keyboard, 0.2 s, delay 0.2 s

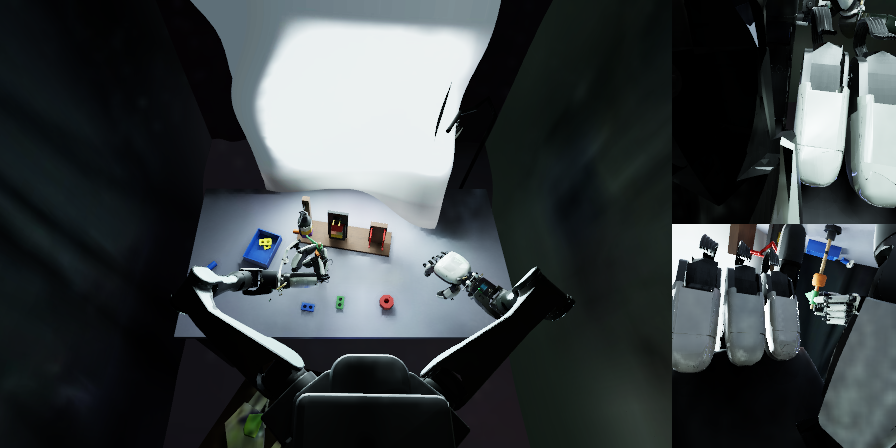R 320 1141 457, -66 73 -19, 49 22 -85, 54, tips 42 116 75, 45 36 81, 22 79 11, 36 77 -2, 48 77 -19. L -53 1068 542, 40 25 88, 91 0 -42, 15, tips 21 -92 79, 21 -51 80, 16 -73 18, 32 -72 8, 49 -71 -4. Camera 1248, 0 86 51, 100 0 0

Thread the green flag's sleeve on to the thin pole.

R> z6 L> a1 f3 x15
